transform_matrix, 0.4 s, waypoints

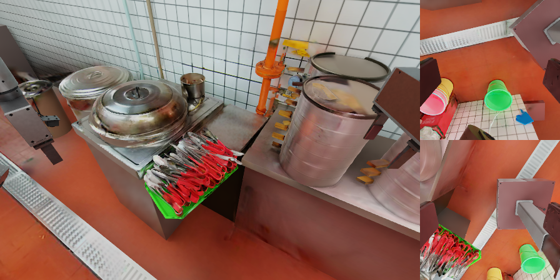R 383 -391 459, 0 1 -100, -100 2 0, 84. L 426 421 406, -1 0 -100, -68 -73 0, 84. Base. Head 0 43. Camera 57 0 777, 74 0 -67, 0 -100 0
right matrix: -0.019 -1.000 0.003 0.383 -1.000 0.019 0.008 -0.391 -0.008 -0.003 -1.000 0.459; gripper: 0.084
left matrix: 0.734 -0.679 -0.006 0.426 -0.679 -0.734 -0.001 0.421 -0.004 0.004 -1.000 0.406; gripper: 0.084
base: 0.000 0.000 0.000
head: 0.000 0.749

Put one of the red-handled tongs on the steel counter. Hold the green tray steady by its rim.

right matrix: -0.018 -1.000 0.004 0.383 -1.000 0.018 0.009 -0.391 -0.009 -0.004 -1.000 0.459
left matrix: 0.735 -0.678 -0.006 0.425 -0.678 -0.735 -0.001 0.421 -0.004 0.004 -1.000 0.406
base: 0.013 -0.005 0.039
